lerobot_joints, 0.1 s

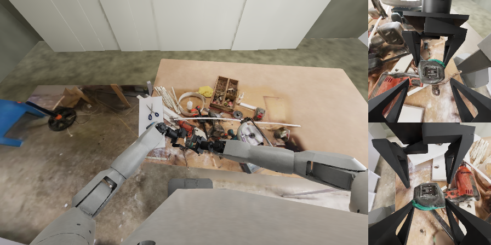R joints -35 -44 92 95 -40 -7 1, 397 9 136, 29 72 -62, 93 -37 0, 64. L joints 10 32 -40 -83 -7 -5 69, 414 56 147, -21 -74 -64, -96 28 0, 88. Torso joints -30. Base. Camera 163 58 949, 44 1 -90, 0 -100 -1
{"right_j1.pos": -35.0, "right_j2.pos": -43.8, "right_j3.pos": 91.5, "right_j4.pos": 94.8, "right_j5.pos": -39.7, "right_j6.pos": -6.7, "right_j7.pos": 1.3, "right_grip.pos": 71, "left_j1.pos": 10.3, "left_j2.pos": 31.7, "left_j3.pos": -39.7, "left_j4.pos": -82.6, "left_j5.pos": -6.9, "left_j6.pos": -5.4, "left_j7.pos": 68.6, "left_grip.pos": 98, "t1.pos": -30.0, "forward.pos": 0.0, "left.pos": 0.0, "turn_left.pos": 0.0}

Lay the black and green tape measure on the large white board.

{"right_j1.pos": -35.0, "right_j2.pos": -43.8, "right_j3.pos": 91.5, "right_j4.pos": 94.8, "right_j5.pos": -39.7, "right_j6.pos": -6.7, "right_j7.pos": 1.3, "right_grip.pos": 50, "left_j1.pos": 10.3, "left_j2.pos": 30.5, "left_j3.pos": -40.3, "left_j4.pos": -81.6, "left_j5.pos": -7.7, "left_j6.pos": -5.5, "left_j7.pos": 67.8, "left_grip.pos": 98, "t1.pos": -30.0, "forward.pos": 0.0, "left.pos": 0.0, "turn_left.pos": 0.0}
